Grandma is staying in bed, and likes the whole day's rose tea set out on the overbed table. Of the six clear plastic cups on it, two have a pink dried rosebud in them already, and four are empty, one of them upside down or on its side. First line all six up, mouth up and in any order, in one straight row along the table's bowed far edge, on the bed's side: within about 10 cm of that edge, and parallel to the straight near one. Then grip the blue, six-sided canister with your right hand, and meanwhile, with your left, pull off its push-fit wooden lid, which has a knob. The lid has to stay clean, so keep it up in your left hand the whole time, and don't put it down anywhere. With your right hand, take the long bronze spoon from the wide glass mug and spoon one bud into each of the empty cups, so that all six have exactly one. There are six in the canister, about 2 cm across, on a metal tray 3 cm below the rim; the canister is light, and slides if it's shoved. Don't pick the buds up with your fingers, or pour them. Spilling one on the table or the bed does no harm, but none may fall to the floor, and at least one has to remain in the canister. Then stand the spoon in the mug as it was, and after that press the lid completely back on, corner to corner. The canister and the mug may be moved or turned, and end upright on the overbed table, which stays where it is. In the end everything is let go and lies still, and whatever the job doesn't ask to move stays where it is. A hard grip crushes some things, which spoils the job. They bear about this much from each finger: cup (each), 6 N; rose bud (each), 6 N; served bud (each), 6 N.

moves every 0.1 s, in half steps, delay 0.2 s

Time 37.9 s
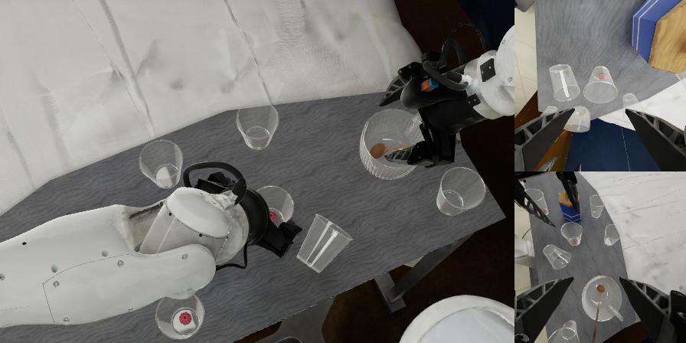C568 R543699345446584509499489599081e611659270 L500713324535582546419500559081e403648269

R571514467494536515500
R570516469496538514500
R544512480499524508500e495492437
R543516481499522508500e496480439
R554526475496526509500
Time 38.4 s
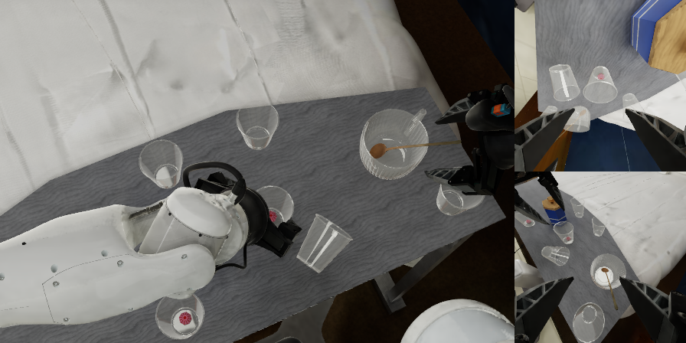C568 R559701339441577525530492595081e609667248 L500713324535582546419500559081e403648269

R546524479497524507500
R538522484497520507500
R534524486498518506500e490490463
R534526486498518506500e492486464
R529524484498514506500
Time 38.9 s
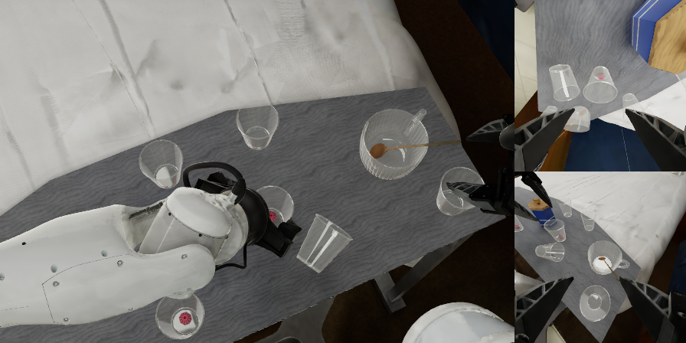C568 R569706335442573535547496588081e606666235 L500713324535582546419500559081e403648269

R522516490498510504500
R517514492498508504500
R511512494499506502500
R511512494499506502500
R511512496499506502500
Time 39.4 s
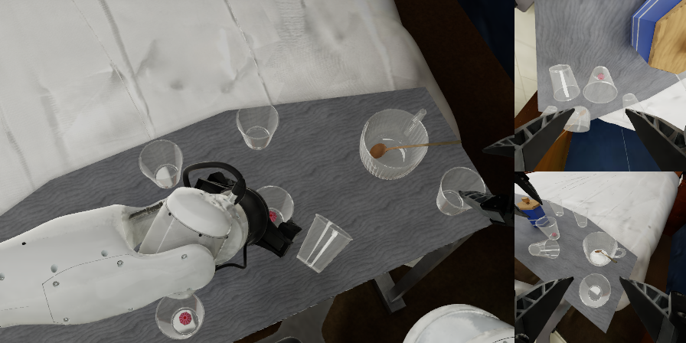C568 R574710332443572540556499583081e604665230 L500713324535582546419500559081e403648269

R511512496
R511510496499504502500
R510508498
R505506498
hold
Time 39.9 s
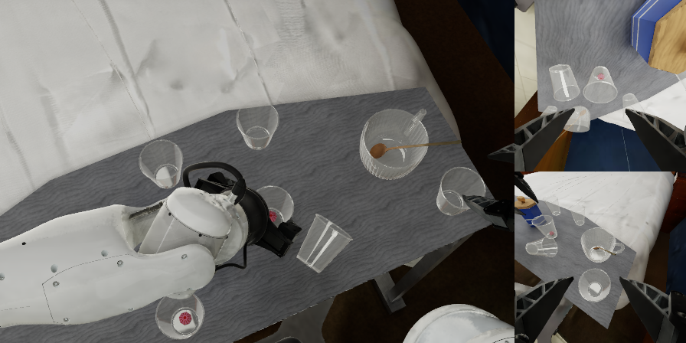C568 R577712331443571541558500581081e603666228 L500713324535582546419500559081e403648269

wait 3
R494518504 L505518504
R486534507 L507536509
R478550510 L512556512
R477556514 L514560513
R483536510 L512542507
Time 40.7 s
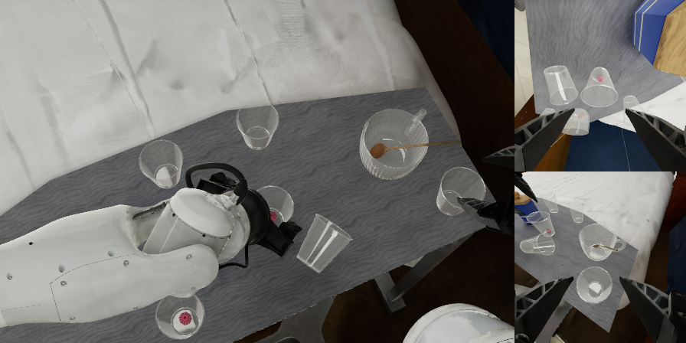C568 R575718332443571542559500581081e603667228 L500718326534581547419500559081e404650270

R487528510 L510534507
R489530510 L509532510
R489522506 L507526505
R495508502500500500495 L504510502500500500495
R499502502500502500495 L504502500500500500495
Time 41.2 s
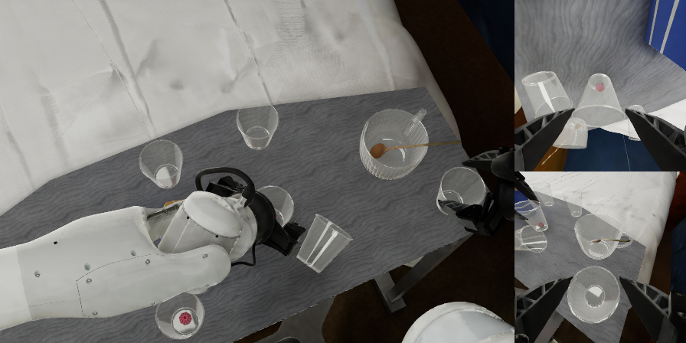C568 R572727335443571542559500581081e603670231 L502728328534582546419500559081e407655272

R500500500500502500495 L504500500500500500495
R500500500500500500495 L504500500500500500495
R500500500500500500495 L503500499500500500495
R500500500500500500495 L503500499500500500495
R500500500500500500495 L503500499500500500495
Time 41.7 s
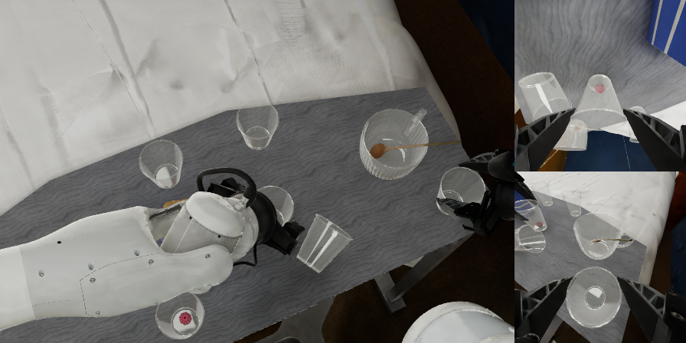C568 R571728335443571542560500580073e603671231 L502728329534582547419500559073e408656272

Le499510497
Le497510497
hold
hold
R500484500 L497484501
